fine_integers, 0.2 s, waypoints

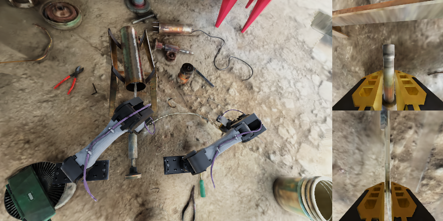R 238 -625 61, 12 17 -98, 77 -64 -2, 8. L 266 37 43, 36 20 -91, 3 -98 -21, 19. Camera 18 -3 1025, 34 -19 -92, -6 -98 18
23827,-62525,6087,-27407,-12818,-2786,834,26615,3716,4326,-28806,82,-5401,1877

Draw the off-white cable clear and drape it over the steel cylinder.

23833,-62523,6090,-27410,-12812,-2786,0,27519,3901,3228,-28840,-183,-5413,0
